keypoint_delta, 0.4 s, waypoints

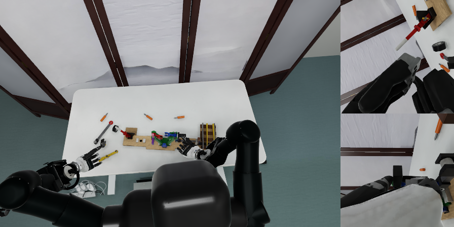R 58 1017 405, -45 2 89, 2 100 -1, 12, tips -18 144 184, -14 176 188, -25 143 149, -46 148 144, -68 151 138. L -354 974 326, 42 10 90, -40 91 9, 22, tips 44 120 189, 45 182 194, 49 130 149, 69 135 140, 89 138 130. Camera 1143, 0 88 47, 100 0 0

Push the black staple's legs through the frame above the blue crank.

R496500500500512500500488500t500499500i500501500m500500500 L500500500498505500502495500t500500500
